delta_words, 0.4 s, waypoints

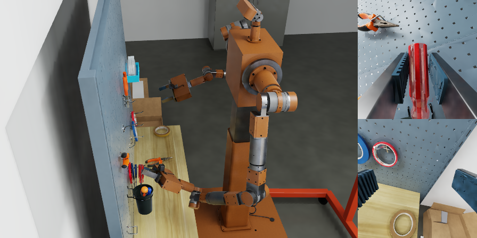R -95 1165 1957, -93 35 -10, -20 -27 94, 88. L -148 1109 1236, -80 -57 -18, -37 25 89, 23. Camera 1452, 0 56 83, 100 0 0

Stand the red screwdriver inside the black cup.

R right 0 tipaway 0 L down 12 near 3 tipaway 0 close 23
